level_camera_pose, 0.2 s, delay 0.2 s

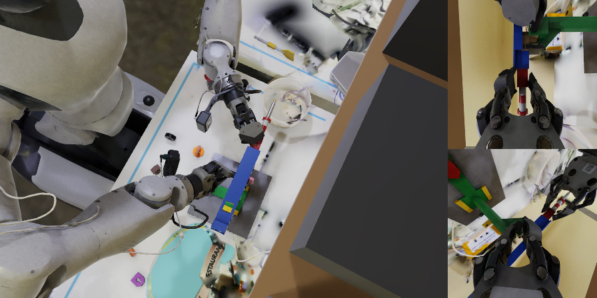R 3 999 240, 63 64 43, 28 -71 65, 15. L 76 979 317, 38 1 -93, 0 100 1, 23. Camera 1199, 0 96 29, 100 0 0
R501750310563564543528429565015 L519745329538501407500600501023

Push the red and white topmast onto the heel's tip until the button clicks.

R501750310563564543528429565027 L518745329537501407500600501034
